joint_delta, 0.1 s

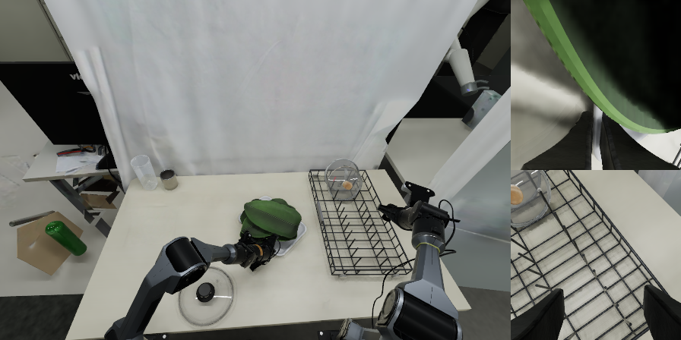R joints -36 79 -66 1 47 -2, 303 -498 274, 48 -29 -82, -53 -85 -1, 62. L joints -53 128 -70 -8 -6 -86, 321 -104 15, 42 -50 -75, 51 -55 66, 6. Camera -98 -7 913, 70 -3 -72, -2 -100 3

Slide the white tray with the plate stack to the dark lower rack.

R500500500500500500501 L495502495492497530494
